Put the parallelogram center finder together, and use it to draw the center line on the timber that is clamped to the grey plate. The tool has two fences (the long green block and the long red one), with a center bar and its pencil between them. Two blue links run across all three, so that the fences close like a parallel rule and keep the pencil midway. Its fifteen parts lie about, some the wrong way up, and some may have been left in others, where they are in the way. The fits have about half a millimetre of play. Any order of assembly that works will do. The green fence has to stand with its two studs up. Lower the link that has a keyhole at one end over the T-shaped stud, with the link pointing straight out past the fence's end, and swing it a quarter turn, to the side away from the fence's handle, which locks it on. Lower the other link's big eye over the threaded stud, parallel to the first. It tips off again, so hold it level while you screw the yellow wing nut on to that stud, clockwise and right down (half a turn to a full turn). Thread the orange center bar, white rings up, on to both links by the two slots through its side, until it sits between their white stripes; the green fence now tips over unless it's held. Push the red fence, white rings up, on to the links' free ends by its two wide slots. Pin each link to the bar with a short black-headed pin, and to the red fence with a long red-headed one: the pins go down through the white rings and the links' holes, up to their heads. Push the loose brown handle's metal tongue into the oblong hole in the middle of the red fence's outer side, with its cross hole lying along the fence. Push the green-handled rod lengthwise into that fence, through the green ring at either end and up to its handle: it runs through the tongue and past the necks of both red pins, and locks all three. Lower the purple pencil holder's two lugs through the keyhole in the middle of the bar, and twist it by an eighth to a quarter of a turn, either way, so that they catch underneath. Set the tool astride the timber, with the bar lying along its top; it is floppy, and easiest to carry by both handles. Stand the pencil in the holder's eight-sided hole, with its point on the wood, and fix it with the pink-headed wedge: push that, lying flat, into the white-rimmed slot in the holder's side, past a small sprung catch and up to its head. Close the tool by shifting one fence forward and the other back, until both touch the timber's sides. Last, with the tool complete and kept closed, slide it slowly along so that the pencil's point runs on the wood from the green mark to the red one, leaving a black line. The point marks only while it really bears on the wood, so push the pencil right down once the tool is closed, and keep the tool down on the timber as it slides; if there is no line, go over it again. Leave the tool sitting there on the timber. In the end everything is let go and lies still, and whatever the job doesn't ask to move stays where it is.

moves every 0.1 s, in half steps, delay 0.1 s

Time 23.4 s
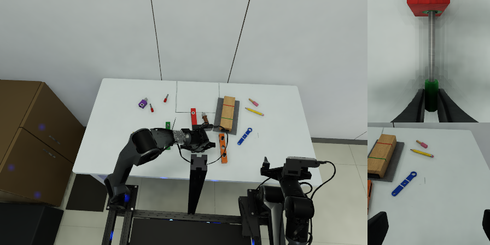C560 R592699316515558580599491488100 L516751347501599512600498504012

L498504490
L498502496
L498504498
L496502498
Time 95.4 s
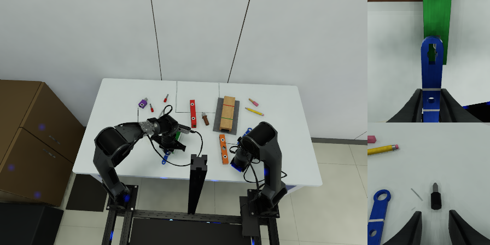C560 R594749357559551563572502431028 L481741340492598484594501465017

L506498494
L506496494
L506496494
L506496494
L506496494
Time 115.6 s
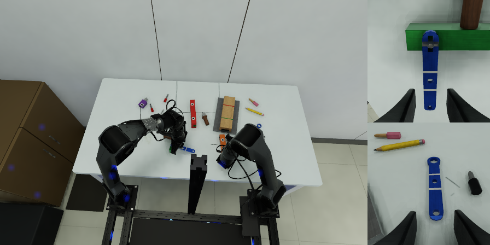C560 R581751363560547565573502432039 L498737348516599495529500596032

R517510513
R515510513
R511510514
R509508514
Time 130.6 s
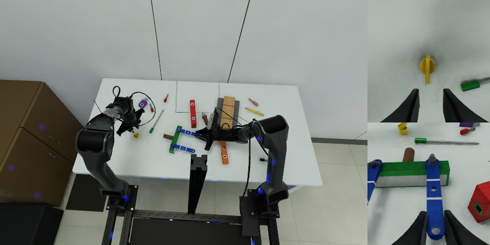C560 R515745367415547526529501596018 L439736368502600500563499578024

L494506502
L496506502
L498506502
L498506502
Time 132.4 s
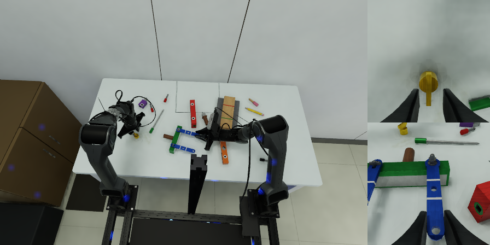C560 R515745367415547526529501596018 L438746369501600500564499577024

L500522496
L500520494
L500518494
L500512494
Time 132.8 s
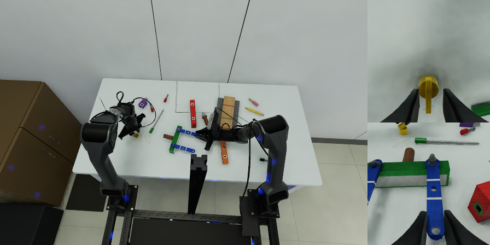C560 R515745367415547526529501596018 L438749369501600500564499577024

L500508494
L500506494
L500506494
L500506494
L500506494498500502490
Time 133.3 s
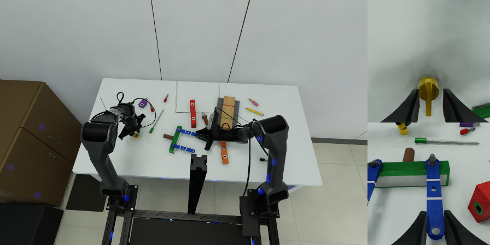C560 R515745367415547526529501596018 L438749369501600500564499577024

L500504496498500502490
L500502498500500500495
hold
hold
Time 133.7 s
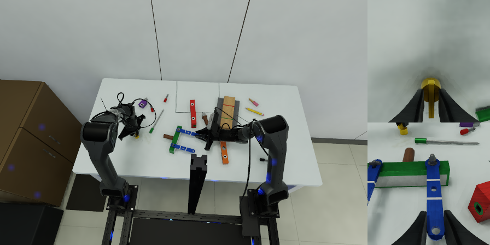C560 R515745367415547526529501596018 L437750369501600499565500576015

hold
L502498500500500500485
L502498500500500500485
hold
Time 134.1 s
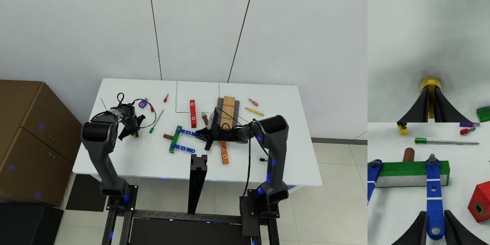C560 R515745367415547526529501596018 L437750368501600499565500576005

L502498500500500500496
L502498500500500500495
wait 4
L500476500
L500452500
L514434505502486500495
L529428511504474498496
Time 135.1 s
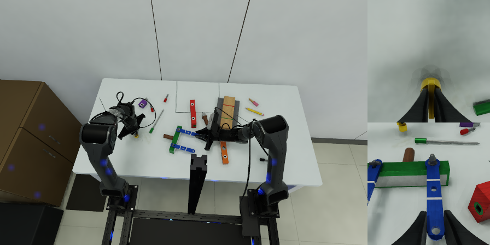C560 R515745367415547525529501596018 L438746369501600500564500577005

L553442511504472498495
L569456511500476498496
L575466510498480498495
L578472508498484500495
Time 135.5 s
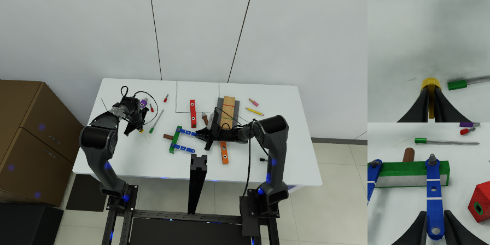C560 R515745367415547525529501596018 L447737371502600503553497585005

L578478506498488500495
L578482504498490500495
L576482504498490500496
L578480504498490500495
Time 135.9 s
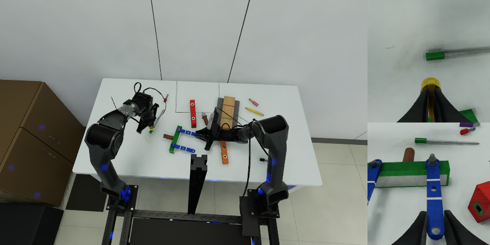C560 R515745367415547525529501596018 L461733372503600503547496588005

L576482504498492500495
L576482502498492502495
L578484500498490502495
L576486500500490500496
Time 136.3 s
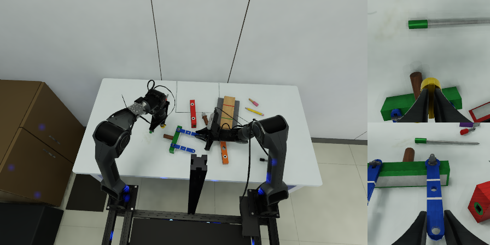C560 R515745367415547525529501596018 L475730373504600503543496590005

L570490501500488500495
L560496501498488502495
L550498500496490504495
L534500500496492504495
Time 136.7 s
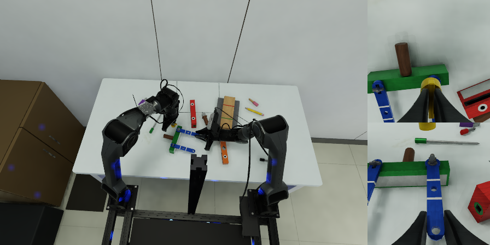C560 R515745367415547525529501596018 L488728373504600504537495593005

L522508499496492504495
L514514499496490506495
L512516499496492506495
L510516500494492506495
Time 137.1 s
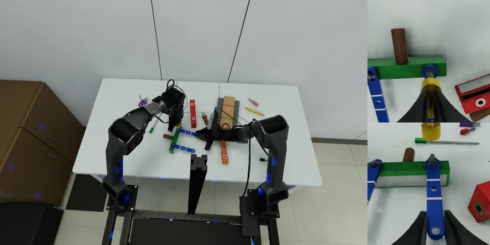C560 R515745367415547525529501596018 L493729373503600502532497595005

L504516502496496504495
L500516502
L498518502
L498516502
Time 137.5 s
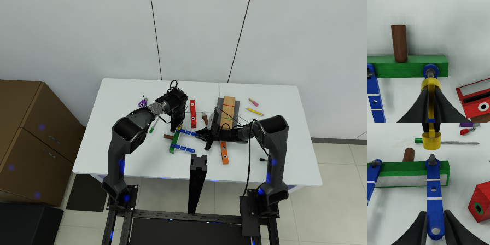C560 R515745367415547525529501596018 L494732373501600500530499595005

L498514502
L498510502
L498508502
L498508502
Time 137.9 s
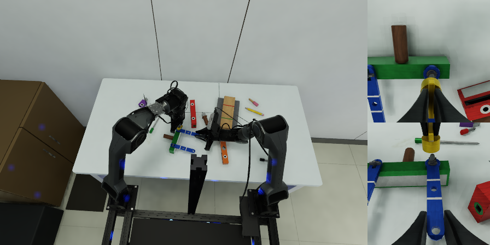C560 R515745367415547525529501596018 L494733372501600500530500595005

L498508502
L498506502
L498504502
hold
hold
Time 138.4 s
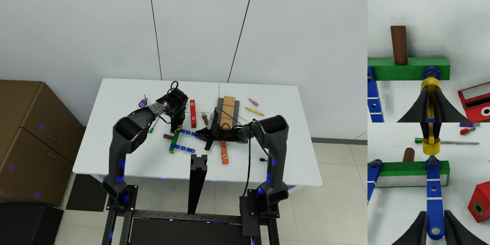C560 R515745367415547525529501596018 L494733373500600500530500595005

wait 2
L498506502
L496510504
L494512504
L494510504
L496508504
L496508504
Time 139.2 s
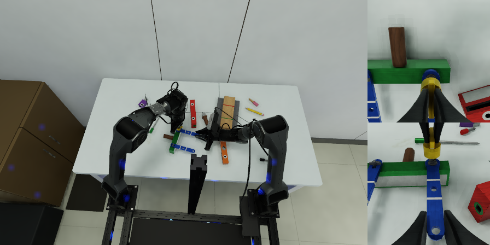C560 R515745367415547525529501596018 L494735373500600500530500595005

L496510502
L496510502
L496510502
L496506502
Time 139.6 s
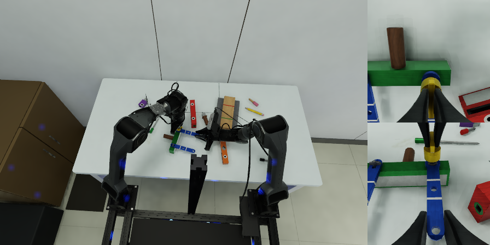C560 R515745367415547525529501596018 L493737373500600500530500595005

L498504502
hold
hold
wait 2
L498500502500500500514
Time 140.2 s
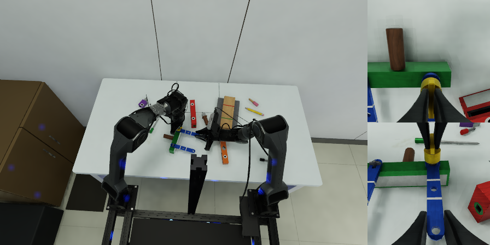C560 R515745367415547525529501596018 L493737373500600500530500595005

L498500502500500500506
hold
hold
hold
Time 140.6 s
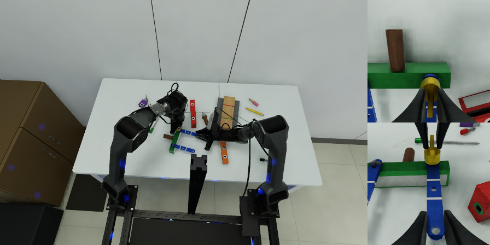C560 R515745367415547525529501596018 L493737373500600500530500596011

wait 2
L500500500500534500500
L500500500500568502500
L502502500502594502500
L502502500502602502500
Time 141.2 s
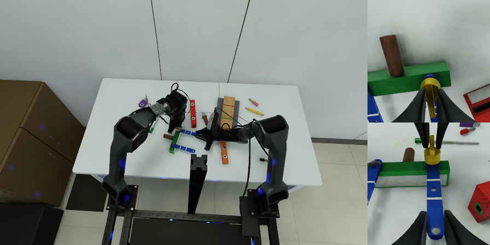C560 R515745367415547525529501596018 L493737373500600499550501587011

L502502498502606502500
L504500498502606502500
L504498498502606500500
L504496498502606500500
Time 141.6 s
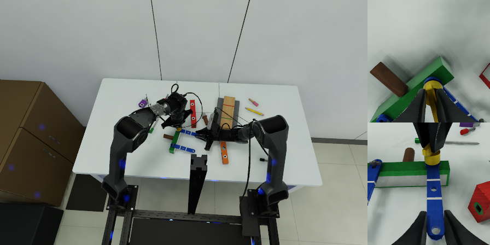C560 R515745367415547525529501596018 L492739373499600498589501545011

L506494498502606500500
L506494498502606500500
L506494498502606500500
L504494496502606500500
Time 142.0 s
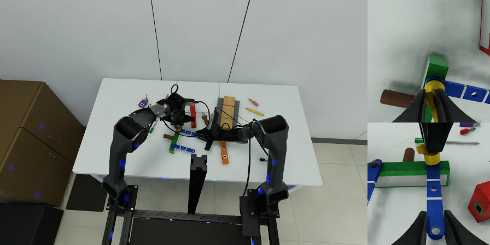C560 R515745367415547525529501596018 L492739374498600499599501486011

L504494496502606500500
L502494496500606500500
L500494494500606500500
L498494494500606500500
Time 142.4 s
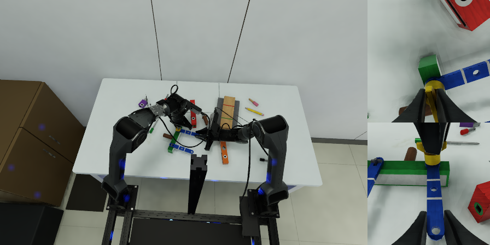C560 R515745367415547525529501596018 L492739375498600500574501433011

L498494494500606500500
L498492492500606502500
L498492494500606502500
L496494494498604502500
